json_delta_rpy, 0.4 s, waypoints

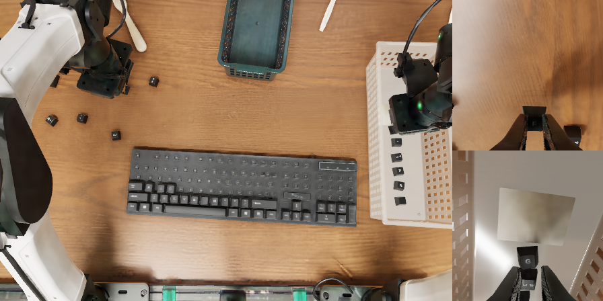R 332 -317 45, 4 -2 -100, 14 -99 2, 16. L 405 226 45, -1 0 -100, 96 -29 -1, 13. Camera 133 3 719, 21 2 -98, 1 -100 -2

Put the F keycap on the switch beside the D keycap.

{"right": {"position": {"x": 0.2, "y": -0.4, "z": -0.3}, "rotation": {"roll": 0.2, "pitch": -0.1, "yaw": -0.3}, "grip": 0.19}, "left": {"position": {"x": -99.6, "y": -81.1, "z": 30.2}, "rotation": {"roll": 2.6, "pitch": -2.7, "yaw": -39.2}, "grip": 0.08}}
